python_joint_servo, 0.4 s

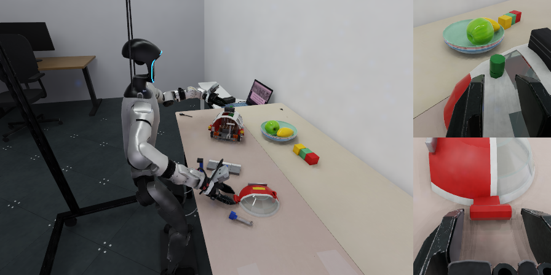R joints 2 -78 30 2 79 -15 -21, 277 -365 20, 83 -29 -49, -27 -96 10, 48. L joints -42 52 -8 24 -39 18 -47, 411 175 141, 73 -65 -21, -67 -75 0, 27. Camera 69 -845 587, 20 83 -53, 97 -23 0
right.servo_j([0.043, -1.361, 0.526, 0.028, 1.373, -0.253, -0.373])
right.gripper.move(0.048)
left.servo_j([-0.734, 0.904, -0.135, 0.421, -0.687, 0.310, -0.813])
left.gripper.move(0.027)

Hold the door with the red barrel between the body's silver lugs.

right.servo_j([-0.029, -1.316, 0.551, 0.101, 1.350, -0.206, -0.343])
right.gripper.move(0.045)
